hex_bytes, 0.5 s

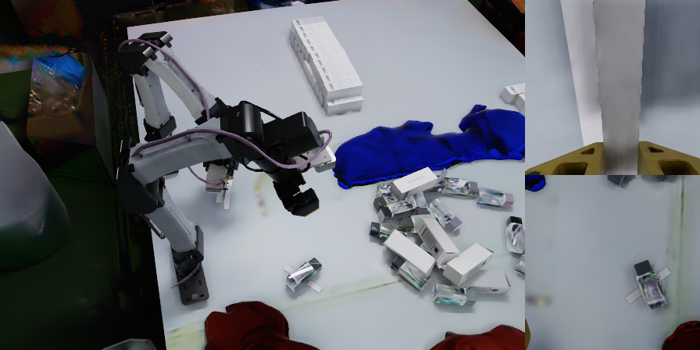R 83 767 545, 46 88 14, 32 -1 -95, 94. L -117 1043 781, -1 100 2, -100 -1 8, 15. Camera 1086, 0 80 60, 100 0 0

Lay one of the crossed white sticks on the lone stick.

80080080080080080000081E76287A800800800E34
